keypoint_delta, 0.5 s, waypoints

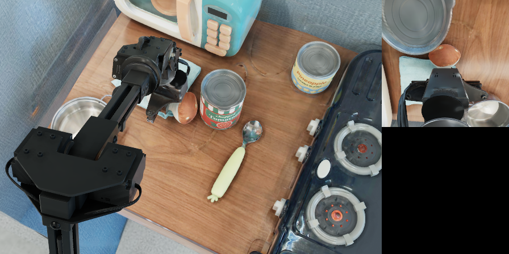R -43 747 339, 1 100 0, -37 0 -93, 16. Camera 770, 0 93 37, 100 0 0

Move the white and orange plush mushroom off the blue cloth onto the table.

R501445481497500497500500505
